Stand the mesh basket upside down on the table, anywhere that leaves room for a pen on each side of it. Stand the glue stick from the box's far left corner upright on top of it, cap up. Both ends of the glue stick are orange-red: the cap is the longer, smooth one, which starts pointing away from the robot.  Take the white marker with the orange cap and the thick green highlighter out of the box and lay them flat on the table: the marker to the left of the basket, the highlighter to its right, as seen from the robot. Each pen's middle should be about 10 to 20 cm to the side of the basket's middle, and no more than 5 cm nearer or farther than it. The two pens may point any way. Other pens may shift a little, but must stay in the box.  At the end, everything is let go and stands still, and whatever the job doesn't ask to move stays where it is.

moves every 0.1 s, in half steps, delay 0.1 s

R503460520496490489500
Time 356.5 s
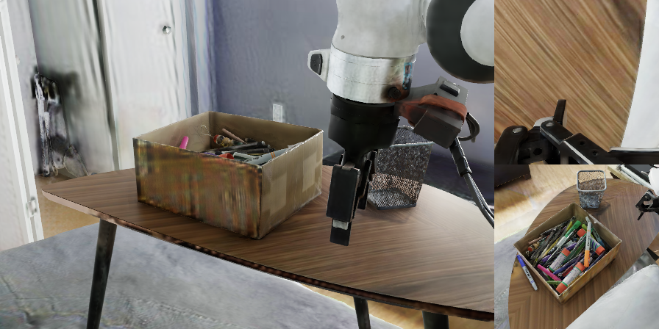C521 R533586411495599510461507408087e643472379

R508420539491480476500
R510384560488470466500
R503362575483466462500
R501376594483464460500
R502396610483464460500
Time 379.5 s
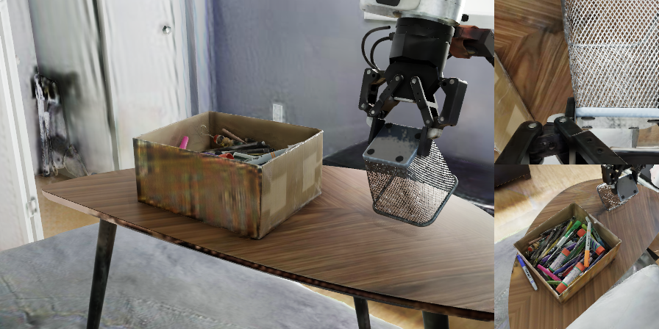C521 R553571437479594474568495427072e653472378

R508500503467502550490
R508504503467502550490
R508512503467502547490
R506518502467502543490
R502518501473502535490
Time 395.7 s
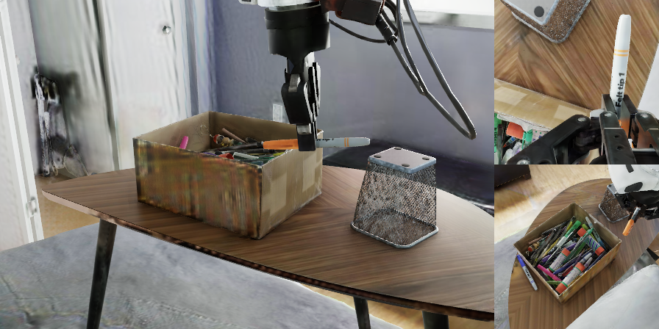C521 R523566428511599498472501404012e627475390

R561530449505522516490
R553546457506520515490
R544562465505518516490
R541580469504518515490
R533566477503516512490
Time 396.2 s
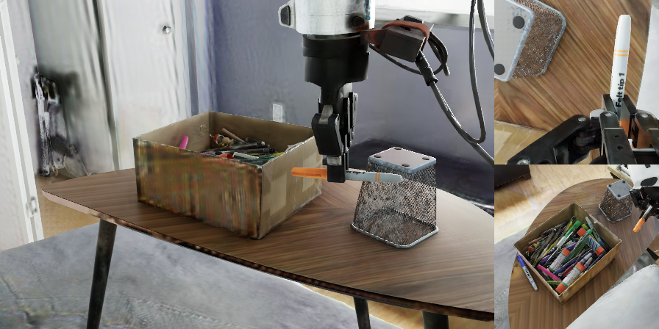C521 R531574419506600499462501408011e637473385

R529570482502514511490
R521566486503512512490
R517568488503510512490
R514554491503508510490
R510548493501508508490
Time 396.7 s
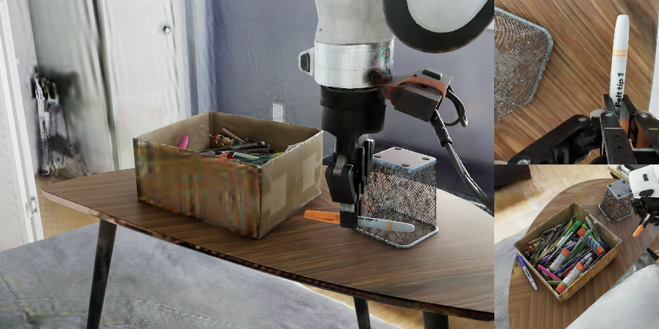C521 R535587416504600499457501409011e638473384

R502542497501506508490
R498540499501506508490
R498538499502506507490
R497534498502506507490
R497528500502504507490
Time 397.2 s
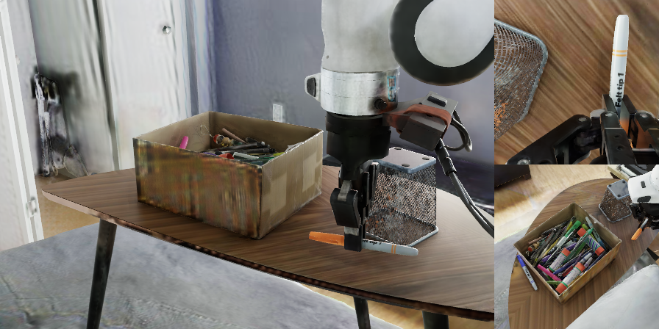C521 R536593416503600499457500410011e637473385

R497524500502504507490
R499524502502504507490
R499524502502504507490
R499520502502504507490
R498516503502504507490
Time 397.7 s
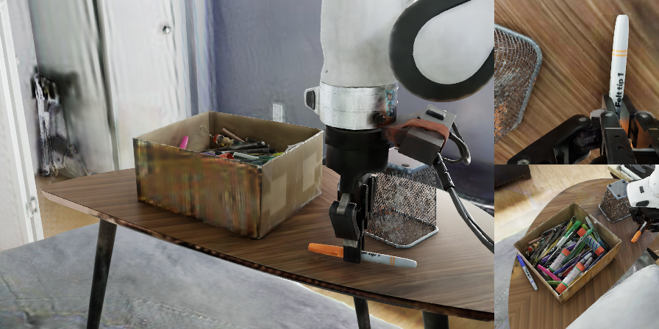C521 R536598415503600498456500410011e635473386

R498510503502504507490
R498506503502504507490
R498504503502504507490
R498504503502504507490
R502504501504504505490
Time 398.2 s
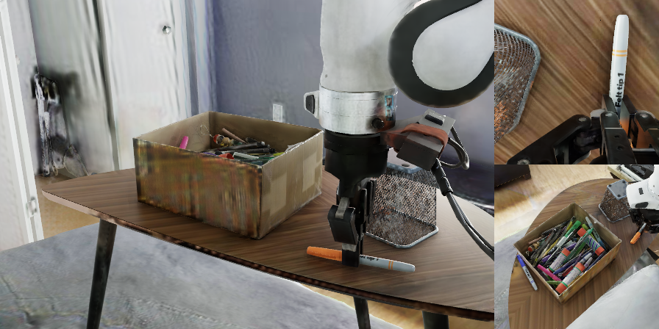C521 R536599415502600499456500410011e634474386

R504502501
R504500501
R506498502
R506498502
R506498502
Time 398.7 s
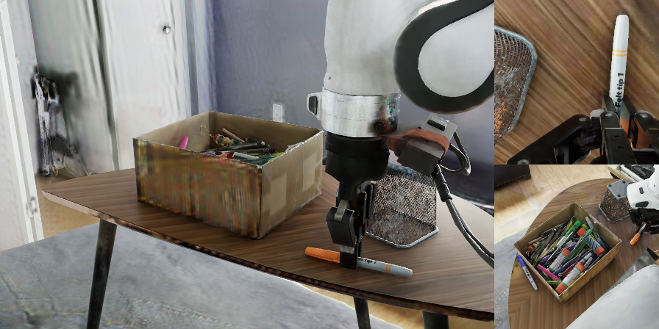C521 R535600415500600499455499411011e634473386

R506498502
R505498504
R503498502
hold
hold
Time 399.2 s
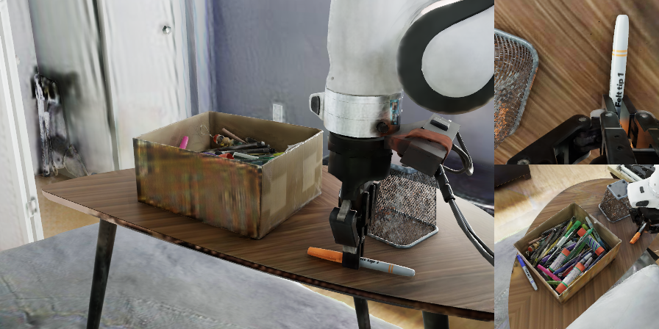C521 R536600415500600500454500411011e635473385

hold
R500498503500500500522
R499498502500500500522
R499498502500500500522
R499498502500500500514
R499498502500500500505
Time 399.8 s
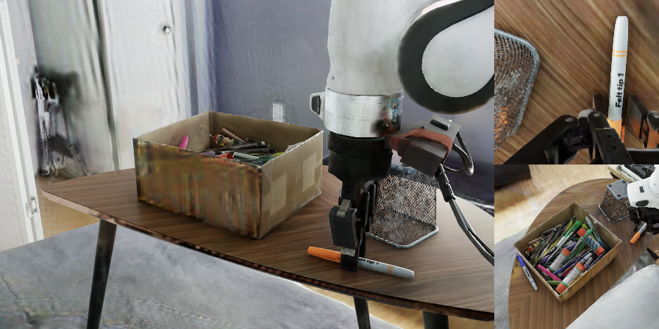C521 R536600415500600500454500411030e635473385

hold
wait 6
R500454500
R500408500
R497366508
R491342516499498502500
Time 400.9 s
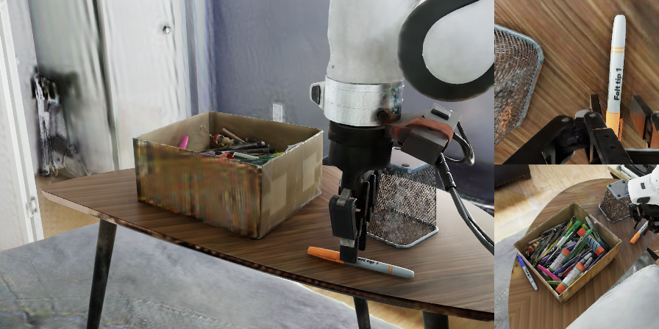C521 R536594416500600500454500411033e637473384

R479350541499494504500
R468368566499492504500
R460408580499490504500
R455440586498488503500
R452462584499488502500
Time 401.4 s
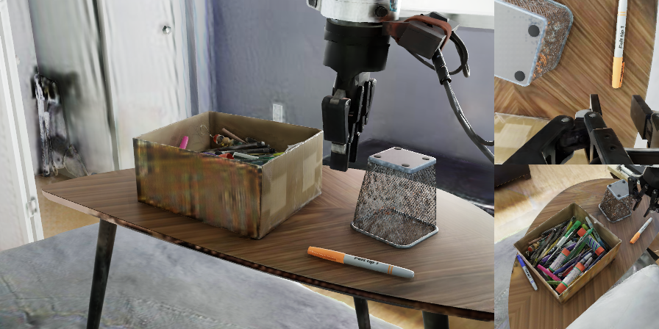C521 R532567425495600503455500411033e645472382

R458484559498490499500
R454492561497490498500
R449496567497488500500
R444492580497488500500
R453496565497490500500
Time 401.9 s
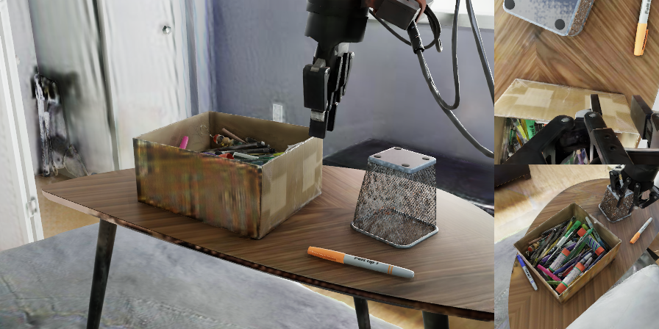C521 R526562438492600504458500409033e640473385

R450502570497490500500
R447506573497490500500
R441508581497488500500
R450508565497490500500
R447512570497490500500
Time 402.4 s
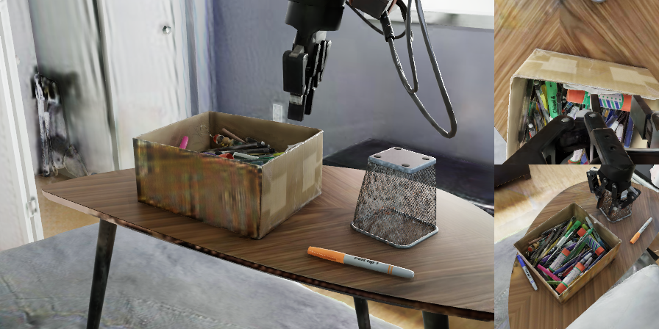C521 R520560451490599505461501408033e632474391

R443512572497490500500
R439510577499490502500
R446512564497490500500
R451512558497490500500
R454512551496492502500
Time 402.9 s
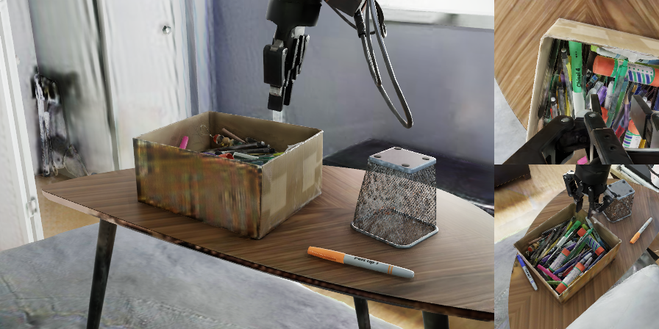C521 R514560463488599506463501407033e625477397

R457510543496492502500
R461510538494492501500
R464510531494492501500
R466512525494492501500
R468512519494492501500
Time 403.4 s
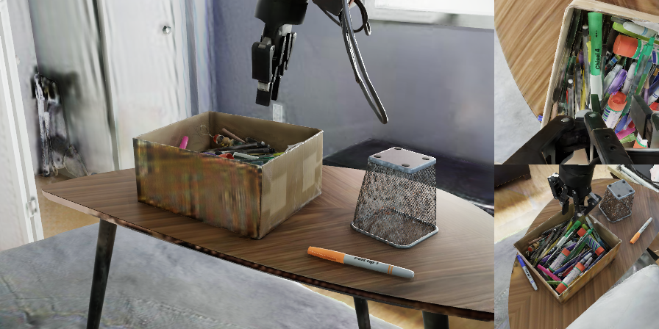C521 R510560471487599508464502407033e620480401

R471512515494494501500
R472512514493494500500
R474510515493494500500
R476510512493494500500
R477512507493494502500
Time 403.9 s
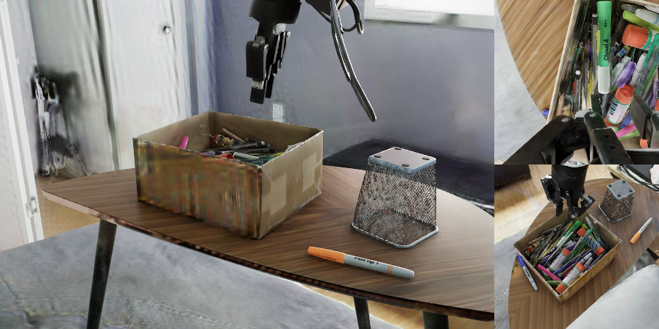C521 R508560475487599508465503406033e617481403

R479512501493494502500
R481512498492494501500
R481512495492494501500
R481512495492494501500
R482512497494494501500
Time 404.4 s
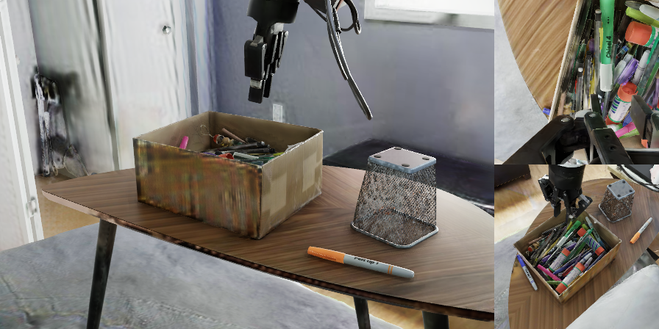C521 R507561475486599507466502406033e616482404

R488508499
R493504500
R497498498
R500496497
R501496496
